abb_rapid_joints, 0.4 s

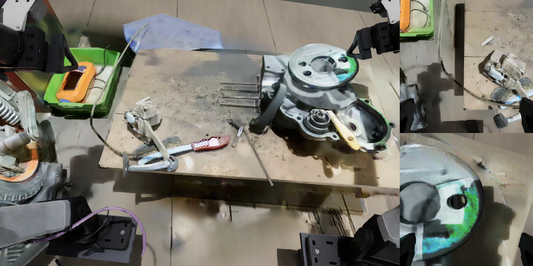R joints -10 110 101 -55 -12 -23, 466 -357 189, 46 13 -88, 28 -96 0, 90. L joints 12 74 90 -79 7 10, 276 350 296, 46 -3 -89, 0 -100 3, 90. Camera -31 10 618, 47 8 -88, 9 -99 -4
T_ROB_R: MoveAbsJ [-10.3,110.3,101.2,-55.1,-12.1,-23.4], vmax, fine, tool0;
T_ROB_R: g_MoveTo 89.6;
T_ROB_L: MoveAbsJ [12.3,74.4,89.6,-78.7,7.1,10.4], vmax, fine, tool0;
T_ROB_L: g_MoveTo 89.6;

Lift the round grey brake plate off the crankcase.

T_ROB_R: MoveAbsJ [-9.4,113.2,102.4,-52.4,-13.5,-24.3], vmax, fine, tool0;
